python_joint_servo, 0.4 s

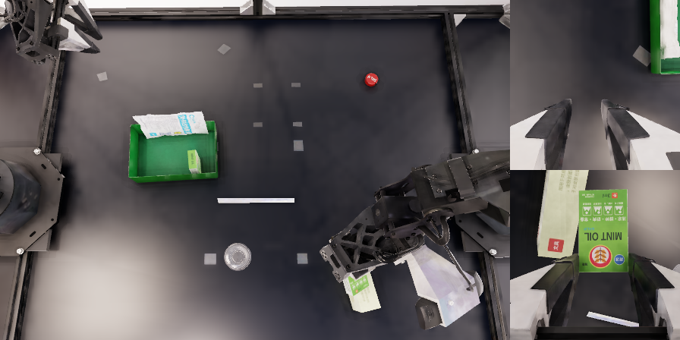R joints 10 -8 34 17 53 -116, -109 -146 122, -27 17 -95, -43 86 27, 34. L joints 65 -17 33 -25 64 74, 236 265 174, 0 -43 -90, -100 0 0, 21. Camera -131 -4 693, 27 1 -96, 0 -100 -1
right.servo_j([0.172, -0.147, 0.596, 0.290, 0.926, -2.024])
right.gripper.move(0.034)
left.servo_j([1.128, -0.288, 0.584, -0.440, 1.121, 1.292])
left.gripper.move(0.021)

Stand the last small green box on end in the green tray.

right.servo_j([0.210, -0.186, 0.598, -0.001, 0.746, -1.975])
right.gripper.move(0.024)
left.gripper.move(0.022)
